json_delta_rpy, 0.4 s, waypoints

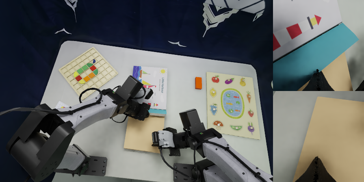R 94 -54 40, -12 76 -64, 99 14 -2, 0. L 212 -14 58, 3 -59 -81, -36 -76 54, 0. Camera -13 22 793, 41 2 -91, 8 -100 1

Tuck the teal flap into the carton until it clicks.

{"right": {"position": {"x": -4.7, "y": -15.8, "z": -23.0}, "rotation": {"roll": -7.0, "pitch": 0.8, "yaw": -1.1}}, "left": {"position": {"x": 40.2, "y": -4.9, "z": 5.7}, "rotation": {"roll": -0.9, "pitch": -1.7, "yaw": -1.2}}}
